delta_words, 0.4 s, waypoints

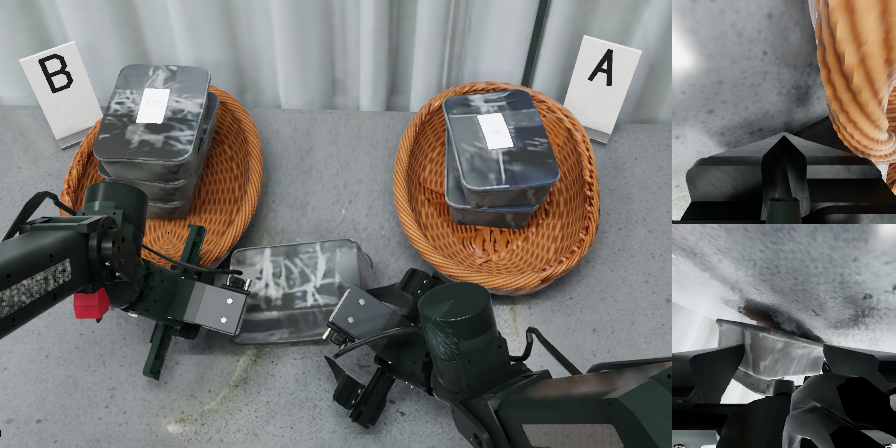R 0 659 396, -61 48 63, -54 33 -78, 84. L -159 686 433, 48 84 24, 28 -41 87, 0. Camera 699, -2 77 64, 100 3 0

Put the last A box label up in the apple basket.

R left 14 up 16 near 7 tipaway 10 ccw 10 tipright 13 L right 7 up 1 near 2 cw 1 tipright 2
